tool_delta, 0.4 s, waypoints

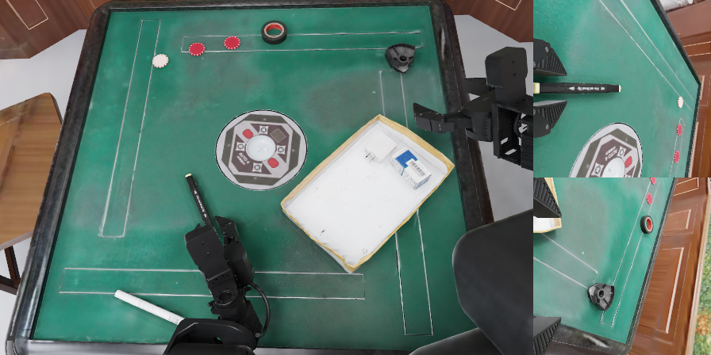R 281 730 516, -37 59 72, 89 0 46, 108. L -155 824 288, -33 62 72, 91 -1 42, 30. Camera 848, -5 90 43, 100 6 0

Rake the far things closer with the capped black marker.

L492500506500500500499
